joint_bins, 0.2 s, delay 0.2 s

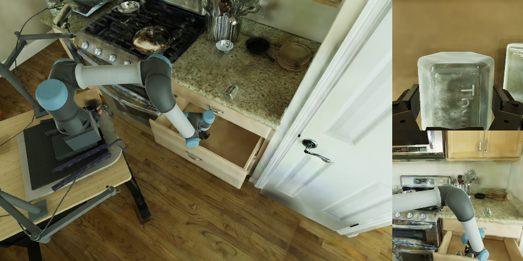R joints -204 0 70 -147 -81 125, 623 -95 -358, -13 22 -97, -48 84 26, 62. Camera 230 -829 1017, 24 48 -84, 88 -47 -1

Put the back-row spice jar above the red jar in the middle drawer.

128 128 128 128 128 128 65
